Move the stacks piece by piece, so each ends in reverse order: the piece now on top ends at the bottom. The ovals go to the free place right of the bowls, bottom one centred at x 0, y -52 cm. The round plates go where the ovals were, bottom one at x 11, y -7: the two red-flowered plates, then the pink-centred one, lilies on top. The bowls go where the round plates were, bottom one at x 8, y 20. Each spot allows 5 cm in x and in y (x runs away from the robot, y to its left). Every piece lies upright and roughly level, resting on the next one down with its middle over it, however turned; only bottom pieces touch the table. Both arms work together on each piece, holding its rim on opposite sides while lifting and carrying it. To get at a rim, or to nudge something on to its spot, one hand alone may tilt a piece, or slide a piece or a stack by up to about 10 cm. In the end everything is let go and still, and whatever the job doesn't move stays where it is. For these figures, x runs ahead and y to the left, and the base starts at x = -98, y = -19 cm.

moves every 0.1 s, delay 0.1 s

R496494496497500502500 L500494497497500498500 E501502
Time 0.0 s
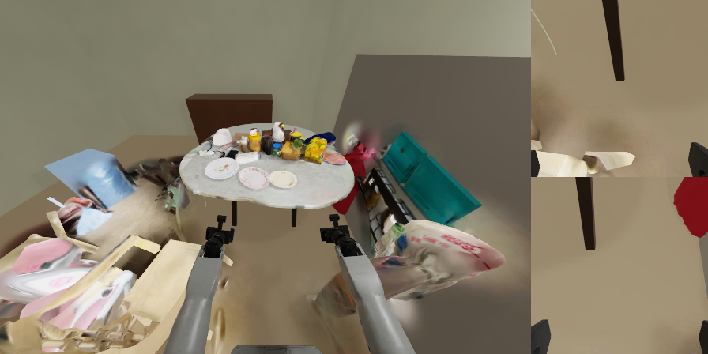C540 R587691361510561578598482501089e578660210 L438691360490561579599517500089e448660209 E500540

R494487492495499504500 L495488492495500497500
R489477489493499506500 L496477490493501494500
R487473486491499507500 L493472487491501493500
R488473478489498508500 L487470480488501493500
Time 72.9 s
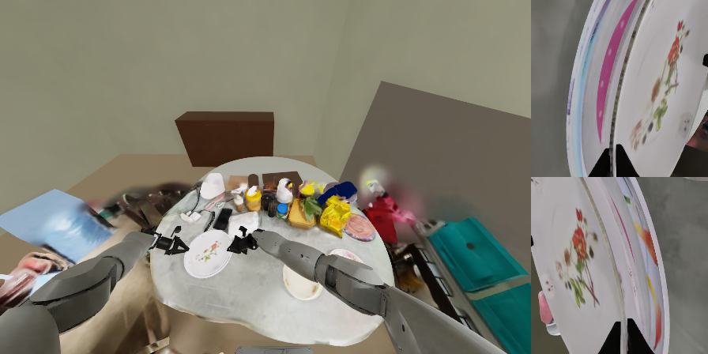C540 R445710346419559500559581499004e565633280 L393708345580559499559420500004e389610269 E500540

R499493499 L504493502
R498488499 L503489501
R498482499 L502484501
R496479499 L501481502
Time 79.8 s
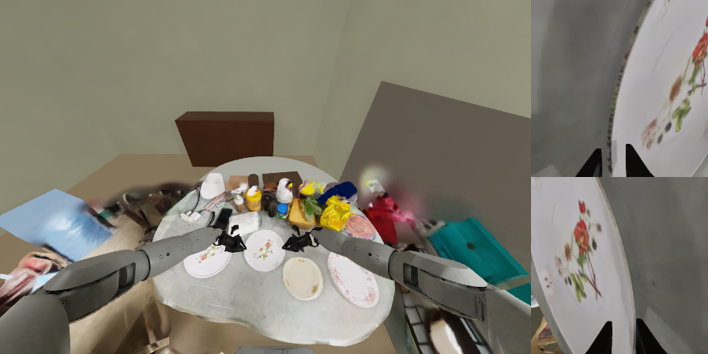C540 R524713349421561498561579500014e619618277 L467713348567574497574433499014e390607273 E500540

R515464506 L484465504
R496469505501501501512 L480472502501499498512
R480476501501500501512e503490506 L472480500500500497512
R469487497501499501507e492498508 L464489498500500497507
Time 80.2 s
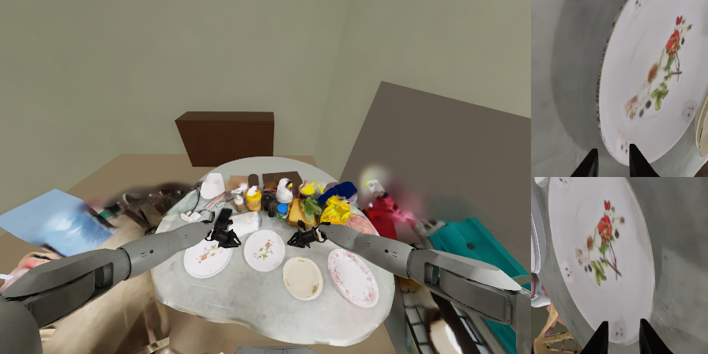C540 R528702352422562501562578499025e625614276 L460701350569572499572431499025e383601270 E500540

R464492495 L459495499
R465495497 L458497498500499499500
R467496497 L460498497499499498500
R468496497 L462498498499499498500
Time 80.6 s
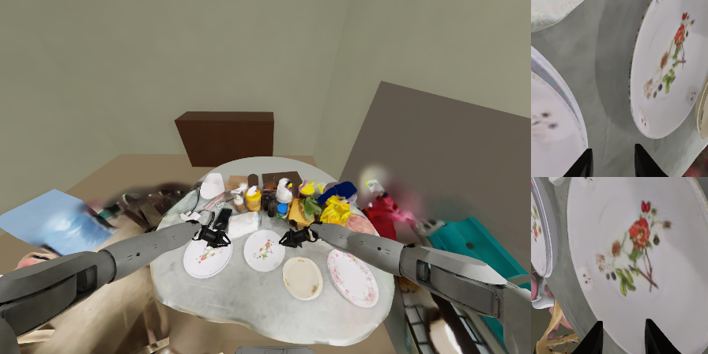C540 R515701350421562500562579500025e621615279 L445700349572570499570428499025e379598266 E500540

R468496498 L461497499500499498500
R467495497500500502500e482512500 L461496499500500498500
R466495497e481514498 L460497499500500498500
R467498495 L461497500
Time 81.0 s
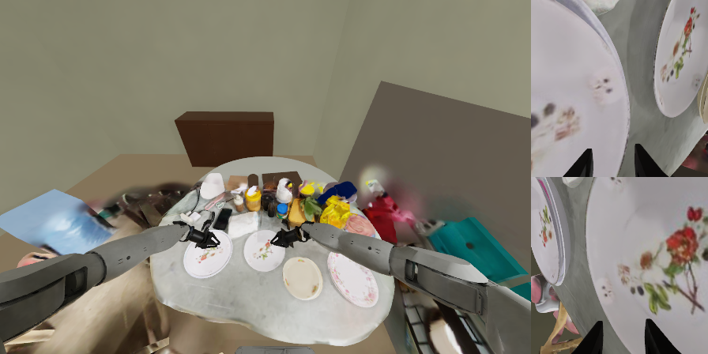C540 R503699351420560501560580500025e615618280 L430700348574567499567426499025e376596265 E500540

R468501493 L462497500500499498500
R467497496 L462497499
R468496498e479512499 L461497500500499498500
R468496498e477514497 L462497499
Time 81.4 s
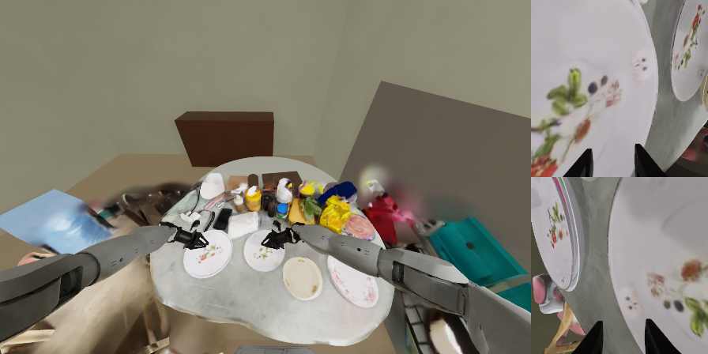C540 R491699348420561501561580500025e607623280 L416699347577564499564423500025e376596264 E500540

R467498495 L462497501500500498500e504506499
R468501491499499501500 L464496501e506509501
R468499494 L464500498500499497500
R468497497 L466503494
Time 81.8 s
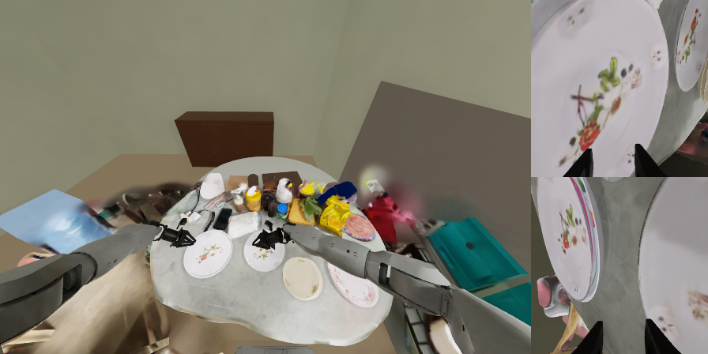C540 R480699347420559500559580500025e599627280 L400696348579561500561421498025e377597265 E500540

R468497498e474511496 L465504496499500499500
R466496497e472513495 L466499500500499498500
R464499494 L467500501500499498500
R464506492499499501500 L481504502e532525517
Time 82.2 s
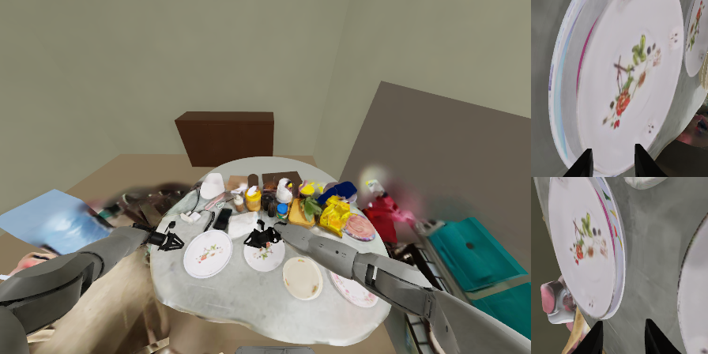C540 R468698347419559500559581500025e589630280 L384697346581559500559419500025e383602269 E500540

R467507496 L495510502500500499500e534527516
R478504499 L507510499499500497500e527521512
R484505499e482505496 L513517495
R486507500e482505496 L517511500
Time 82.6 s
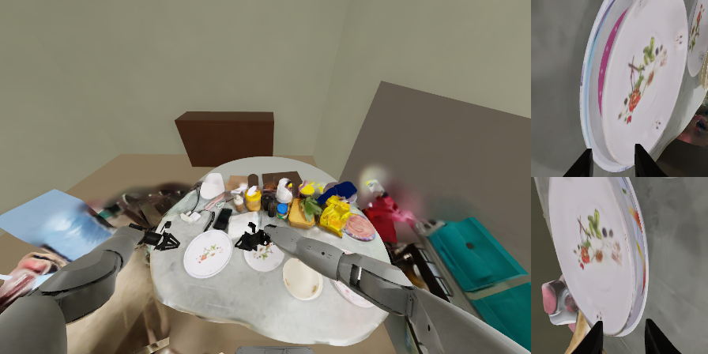C540 R457700346419559500559581501025e580632280 L384701346581559499559419500025e391609273 E500540

R488510499 L513508500
R490506498 L508504500
R491503499 L507503500
R491501499 L507504499
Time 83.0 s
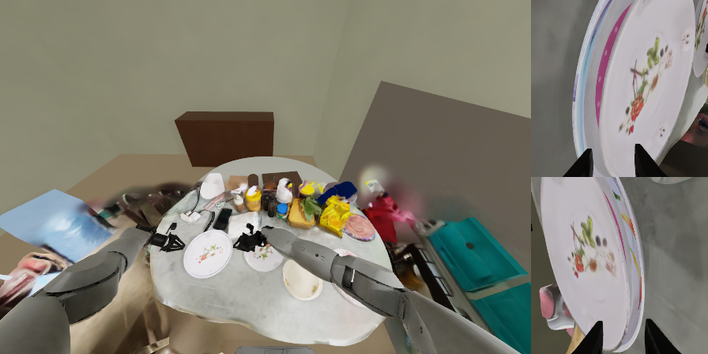C540 R455704346419559500559581499025e576633279 L388704346581559499559419499025e392610273 E500540

R493501499 L505502499
R494501500 L505501500
R495502500 L505502500
R494502499 L506502500
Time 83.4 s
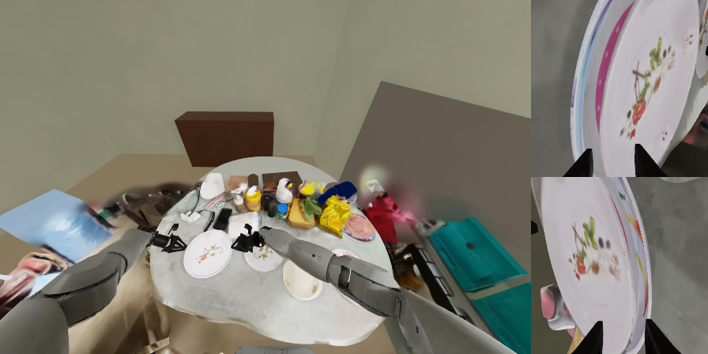C540 R453706346419559500559581499025e573634280 L389705346581559499559419499025e392610272 E500540

R493501499 L506503500
R495499500 L505501500
R497499500 L503500500
hold
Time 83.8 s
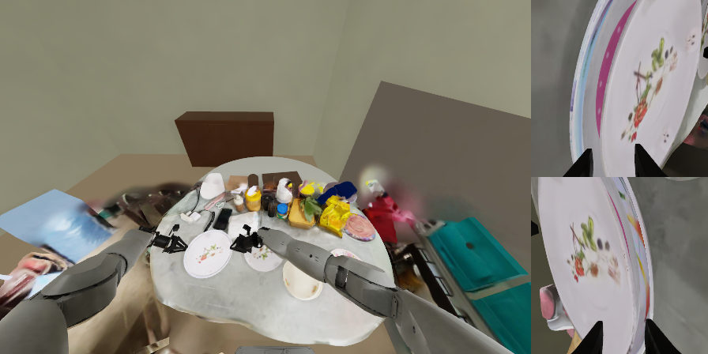C540 R451706346419559500559581499025e571634280 L390706346581559499559419499025e391610272 E500540

L502499501
R499498500 L502499501
R499498500 L502499500
R499498500 L502499500
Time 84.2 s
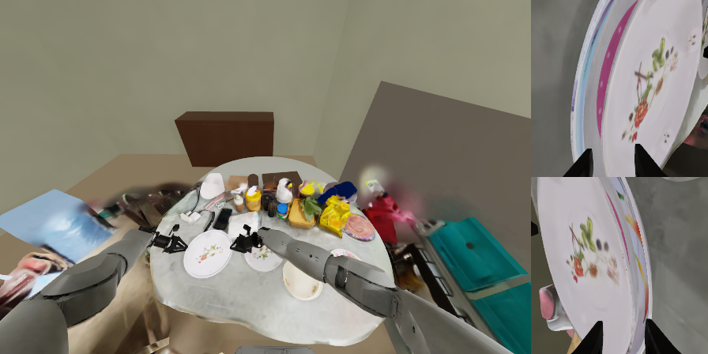C540 R451707346419559500559581500025e571634280 L390706346581559499559419500025e391610272 E500540

R499498500
hold
hold
hold
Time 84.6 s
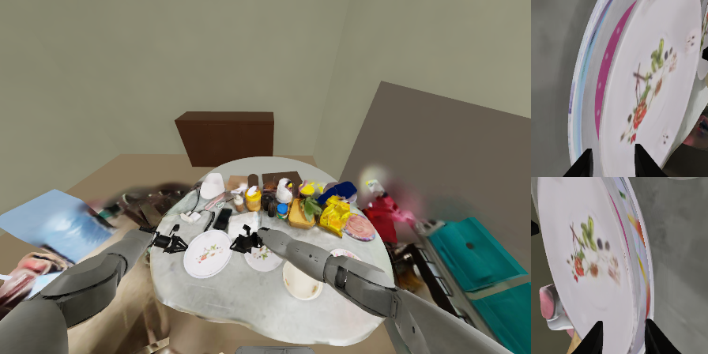C540 R451707346419559500559581500025e571634280 L391706346581559499559419500025e391610271 E500540

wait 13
L500498500
R498499497 L501500495
R496500494 L502501490
R496501495 L502501490
R495502497 L497501493
R494502498 L499501499
